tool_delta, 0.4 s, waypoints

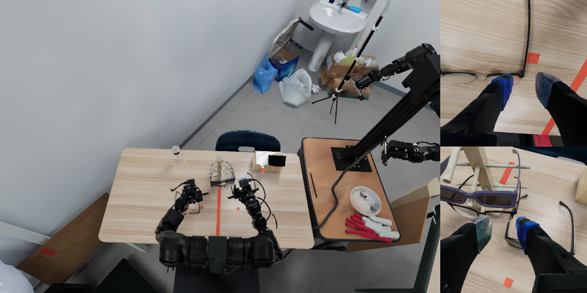R 125 1165 479, -28 56 78, 95 3 31, 23. L -106 1276 427, 7 99 8, 98 -9 19, 23. Camera 1362, 2 85 53, 100 -3 0

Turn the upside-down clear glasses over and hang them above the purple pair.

R485496487502502498501 L497508510506498505501
